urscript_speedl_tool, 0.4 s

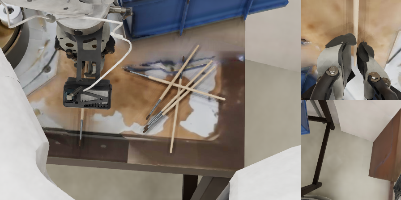R 466 547 442, -8 57 82, 99 -1 10, 120. L -59 820 423, 0 100 0, -100 0 2, 2. Camera 845, 5 92 40, 100 -6 0

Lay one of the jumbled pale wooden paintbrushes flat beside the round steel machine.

speedl(in_tool([0.000, 0.000, 0.000, 0.00, 0.00, 0.00]), a=5) # right
rq_move(0) # right
speedl(in_tool([-0.002, 0.003, 0.004, 0.00, 0.01, -0.07]), a=5) # left
rq_move(255) # left
